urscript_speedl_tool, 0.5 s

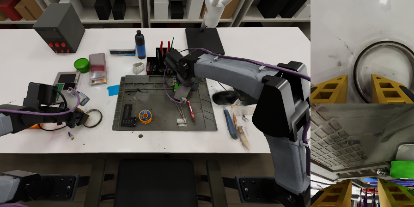R 162 518 374, 31 87 37, -87 11 48, 29. L -326 524 219, 27 89 38, 84 -1 -55, 25. Camera 542, -1 89 46, 100 1 0

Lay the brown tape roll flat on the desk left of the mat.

speedl(in_tool([0.000, 0.000, 0.000, 0.00, 0.01, 0.00]), a=5) # right
rq_move(173) # right
speedl(in_tool([0.080, 0.085, -0.039, -0.03, -0.12, 0.10]), a=5) # left
rq_move(47) # left
